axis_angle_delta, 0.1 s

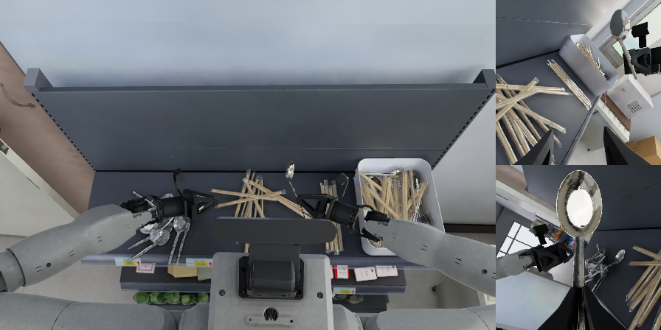R 407 -97 259, 41 91 -11, 44 -30 -85, 8. L 415 154 223, 29 -93 -24, -64 -37 67, 44. Camera -48 19 1330, 46 3 -89, 2 -100 -2

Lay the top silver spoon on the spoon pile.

right position: 0.2 3.0 -0.2; rotation: 0.94 -0.34 0.07 6.1; gripper: 0.0
left position: -0.4 -1.2 0.6; rotation: -0.98 0.09 0.20 6.3; gripper: 4.5
